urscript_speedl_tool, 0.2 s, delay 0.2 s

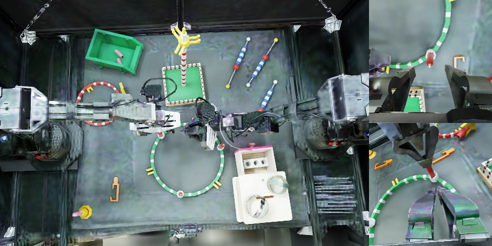R 13 954 182, -88 47 0, 14 27 95, 0. L -81 947 177, 3 100 2, -100 3 -7, 48. Camera 1052, 0 98 21, 100 0 0

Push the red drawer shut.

speedl(in_tool([-0.034, -0.049, -0.071, 0.06, -0.50, -0.69]), a=5) # right
rq_move(255) # right
speedl(in_tool([-0.067, 0.011, -0.021, 0.86, 0.04, -0.12]), a=5) # left
rq_move(44) # left
